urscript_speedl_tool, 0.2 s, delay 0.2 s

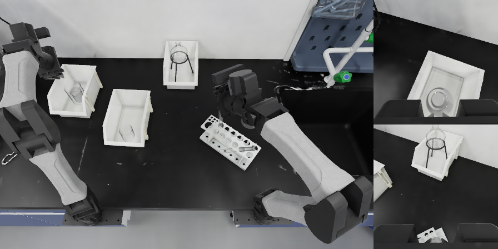R 116 635 449, -32 62 71, 90 -2 43, 12. L -483 651 603, -15 78 61, 95 -4 29, 13. Camera 827, 0 86 52, 100 0 0

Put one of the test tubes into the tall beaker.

speedl(in_tool([0.089, 0.002, -0.058, 0.00, 0.04, 0.01]), a=5) # right
rq_move(255) # right
speedl(in_tool([0.000, 0.000, 0.000, 0.00, 0.00, 0.00]), a=5) # left
rq_move(209) # left
